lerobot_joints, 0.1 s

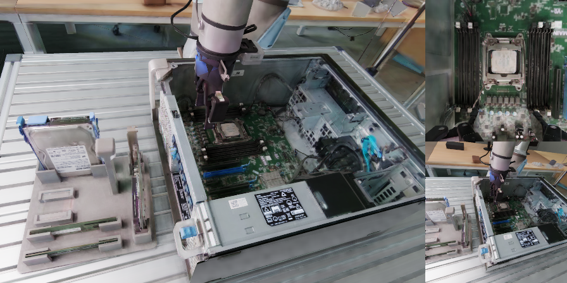R joints 50 -104 139 -128 -91 50, 332 -106 95, 0 1 -100, 100 0 0, 68. Camera 724 -273 496, -59 30 -75, 29 95 15
{"j1.pos": 50.2, "j2.pos": -103.7, "j3.pos": 139.3, "j4.pos": -128.4, "j5.pos": -91.1, "j6.pos": 50.1, "grip.pos": 78}

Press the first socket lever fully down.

{"j1.pos": 55.7, "j2.pos": -105.2, "j3.pos": 140.6, "j4.pos": -128.3, "j5.pos": -91.4, "j6.pos": 55.6, "grip.pos": 77}
